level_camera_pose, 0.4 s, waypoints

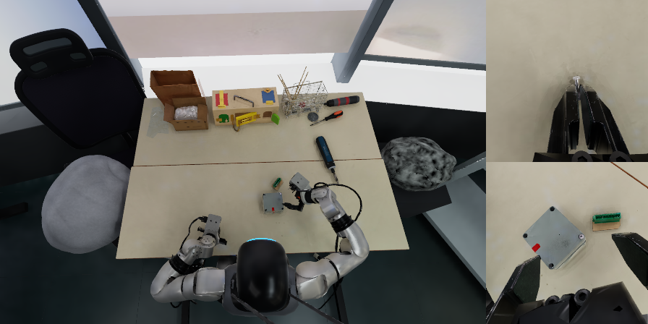R 171 925 276, -59 75 28, 42 0 91, 78. L -111 1019 164, 15 84 53, 97 -2 -25, 4. Camera 1040, -1 91 41, 100 1 0
R543731319441575528542500591078 L472755291515584553597498475004

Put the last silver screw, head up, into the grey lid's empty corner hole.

R541734318443582510517499599080 L472754294538583541574499432000
